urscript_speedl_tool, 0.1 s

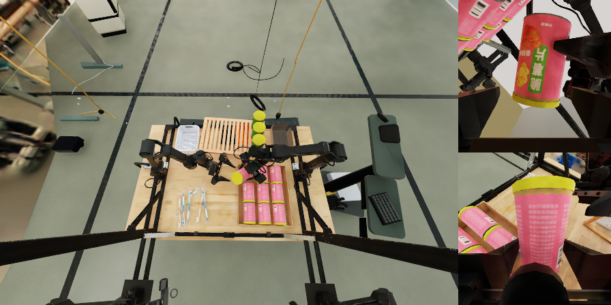R 76 851 244, -61 73 -30, -56 -13 82, 68. L 1 830 239, 91 0 -41, 33 -59 73, 80. Camera 1014, -1 91 41, 100 1 0

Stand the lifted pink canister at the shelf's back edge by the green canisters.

speedl(in_tool([0.017, -0.008, 0.001, -0.10, 0.13, 0.16]), a=5) # right
rq_move(71) # right
speedl(in_tool([0.000, 0.000, 0.000, 0.00, 0.00, 0.00]), a=5) # left
rq_move(0) # left
